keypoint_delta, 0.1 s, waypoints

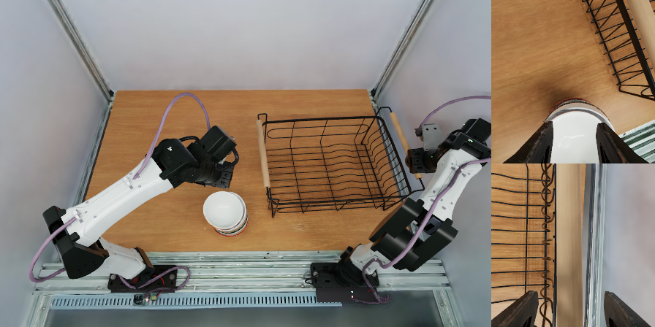R 506 729 439, 9 87 49, 99 -12 4, 47. L -57 695 373, 27 88 38, 93 -14 -33, 32. Camera 941, 0 86 51, 100 -1 0

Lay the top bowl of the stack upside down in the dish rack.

R495483496498497509506493511 L459503457473518476485506484
